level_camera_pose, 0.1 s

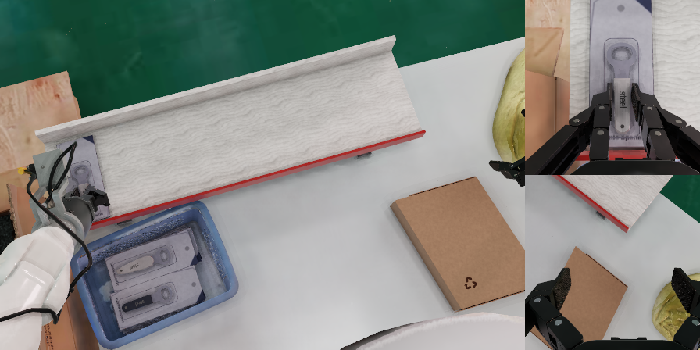R 380 906 320, -44 85 31, 58 0 82, 97. L -326 1084 281, -13 86 49, 96 -2 27, 20. Camera 1201, 0 96 28, 100 0 0
R595727330456585531558500582097 L418771320487586549596498527020

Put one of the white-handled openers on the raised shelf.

L418772320487586550596499527019
